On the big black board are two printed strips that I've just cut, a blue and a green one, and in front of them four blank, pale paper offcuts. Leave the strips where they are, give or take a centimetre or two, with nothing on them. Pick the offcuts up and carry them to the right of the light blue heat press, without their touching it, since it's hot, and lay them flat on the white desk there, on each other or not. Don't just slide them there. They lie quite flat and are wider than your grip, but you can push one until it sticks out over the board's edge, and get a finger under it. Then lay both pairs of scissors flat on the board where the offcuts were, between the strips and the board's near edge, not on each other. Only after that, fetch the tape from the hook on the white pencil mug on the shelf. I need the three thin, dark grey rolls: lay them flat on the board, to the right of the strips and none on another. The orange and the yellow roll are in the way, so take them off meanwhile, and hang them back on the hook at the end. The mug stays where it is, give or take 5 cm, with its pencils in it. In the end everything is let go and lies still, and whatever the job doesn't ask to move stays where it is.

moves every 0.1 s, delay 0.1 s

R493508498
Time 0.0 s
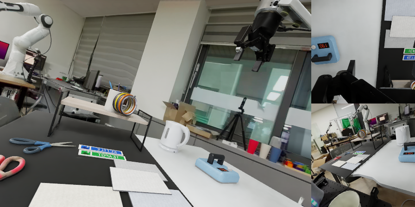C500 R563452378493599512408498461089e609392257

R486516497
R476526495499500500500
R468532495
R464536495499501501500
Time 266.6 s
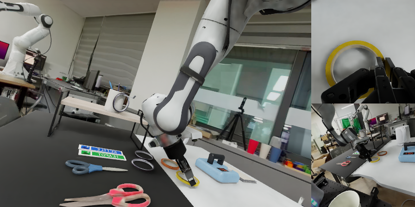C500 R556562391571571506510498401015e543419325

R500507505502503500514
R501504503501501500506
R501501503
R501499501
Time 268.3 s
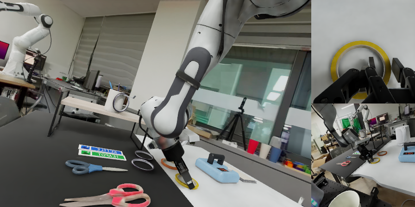C500 R556565392571571506508500400034e542422326

R501498498
hold
hold
hold
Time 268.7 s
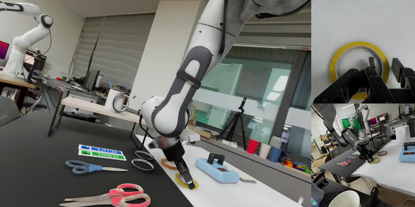C500 R556564392571571505508500400034e542421325

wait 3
R500492501
R500484501
R494466501502500502500
R489450501504500504500
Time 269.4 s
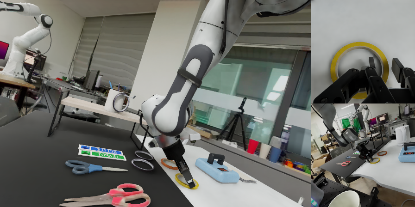C500 R556563392570571506508500400034e543419324

R477450499508501509500
R468456497511501514500
R473469495510501512500
R471477496511502514500
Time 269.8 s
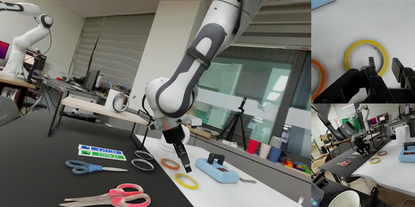C500 R548550393562578511508507401034e549410319

R468482498513502516500
R473486500511502513500
R471484500512502514500
R467482500513502516500
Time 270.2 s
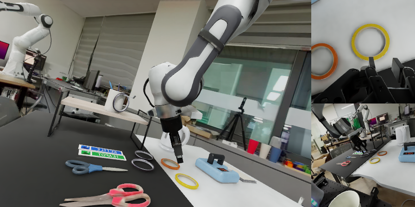C500 R538545393550585519506518402034e554404315

R472484501511502514500
R470482500512502515500
R466480502513503516500
R472483502511503514500
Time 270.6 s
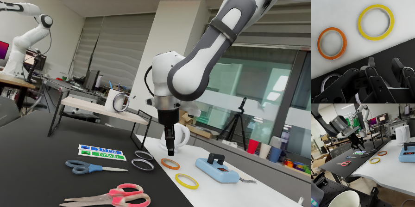C500 R527541393536589529502530405034e559400311

R469482503511503514500
R466482505512503515500
R469484506511502514500
R467484509511502514500
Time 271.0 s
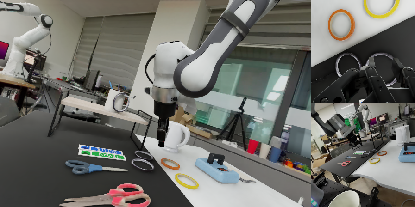C500 R517535393522590538496540408034e561397308

R465483512511503515500
R467484513511503514500
R464483516511503514500
R461482520512503515500
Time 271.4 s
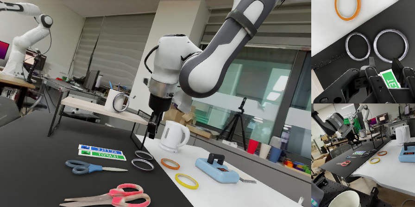C500 R506531395508588547488547413034e562396306

R460482522512502514500
R458483525512502514500
R456485527513503514500
R456488528512503514500
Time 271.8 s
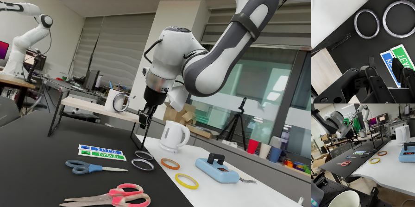C500 R495524397494583555479553418034e561396305

R454490530513502514500
R452490531513502514500
R453490531513502513500
R452490530513502513500
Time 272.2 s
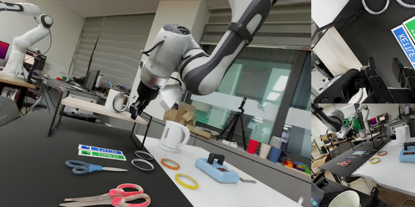C500 R484519402483575564469557424034e555399304

R455491529512501512500
R459493527511501511500
R464495525509501509500
R469496522508501507500
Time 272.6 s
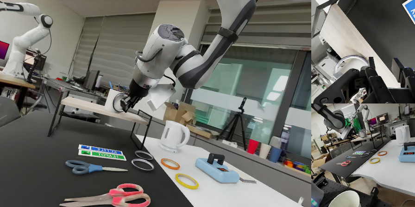C500 R474515406475566570461560430034e549403303

R475498518506501505500
R478499516506500504500
R479499515506500504500
R480499516506501504500
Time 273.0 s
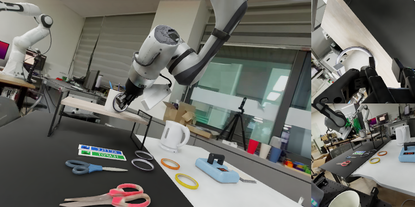C500 R469514408471563573458560432034e546405303

R481499517506501504500
R481499517506501504500
R481499517506501504500
R483500516505501503500
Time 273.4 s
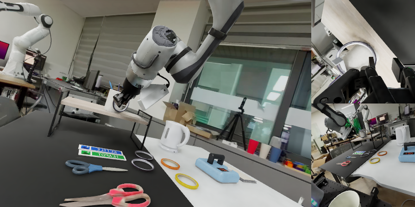C500 R467513409469560574456560433034e545406303

R486501515504501502500
R488502514504501501500
R490502513504501501500
R490502513504501501500
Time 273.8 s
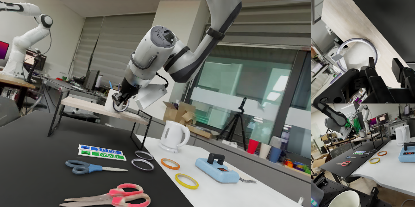C500 R465512409469559575455560434034e544406303

R490502512503500501500
R491503510
R494503508
R497501505
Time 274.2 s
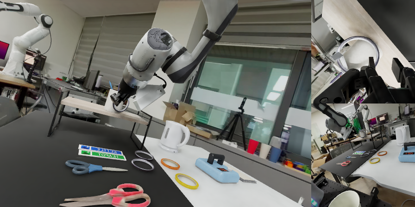C500 R463513412468557576454561435034e543408304

R499500502
hold
R501498498
R501498498
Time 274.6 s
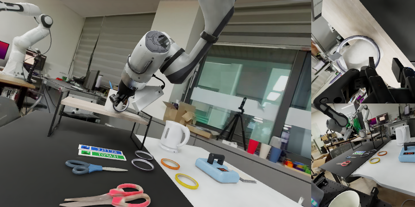C500 R462513413468556577454562436034e542409305

R501498498
R501499498
R501498498
R501499498
R501499498
R501499498
R502499498
R501499498
R502499498
R502499498
R502499498
R502500498
R501500498
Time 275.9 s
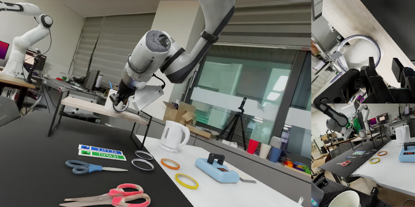C500 R462513413468556576454561436034e542409305

R501501499
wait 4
R497503505
R495506509
R492511516
R490516522
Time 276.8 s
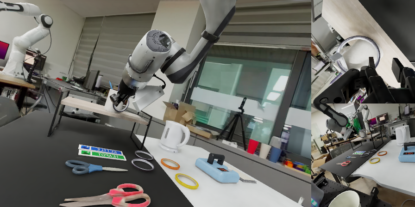C500 R463513413468556576454561436034e542409305

R490516522
R488518522
R487518520
R487517518
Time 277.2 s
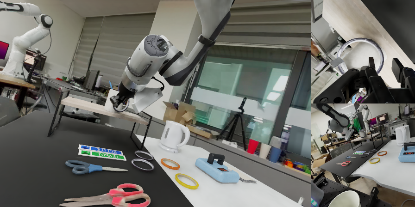C500 R462515417469556577454562436034e541411307

R487517517
R488516516
R489516515
R489516515
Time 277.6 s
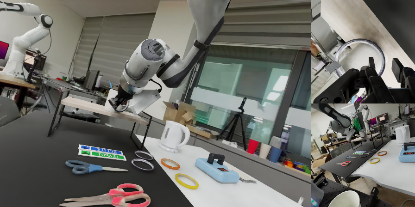C500 R461517420469556577455563437034e539414309

R489515514
R490514511
R491512509
R492511507
